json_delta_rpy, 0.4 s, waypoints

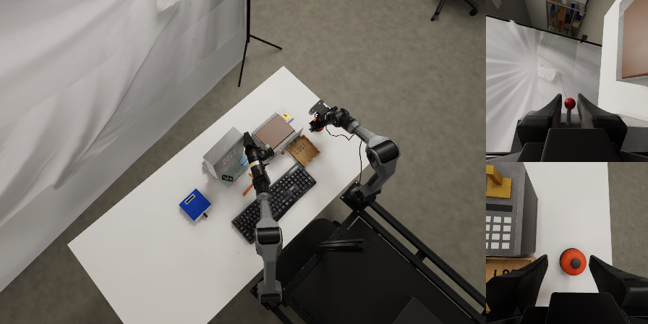R 394 -422 96, 41 -12 -90, -2 -99 12, 67. L 532 -82 205, 88 -46 -12, -20 -13 -97, 25. Camera 189 252 1434, 21 -19 -96, -68 -73 -1

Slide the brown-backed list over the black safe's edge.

{"right": {"position": {"x": 21.6, "y": 26.4, "z": 31.6}, "rotation": {"roll": -4.6, "pitch": 4.3, "yaw": 18.7}, "grip": 0.55}, "left": {"position": {"x": -0.2, "y": 0.2, "z": -0.1}, "rotation": {"roll": 0.0, "pitch": -0.4, "yaw": 0.0}, "grip": 0.13}}
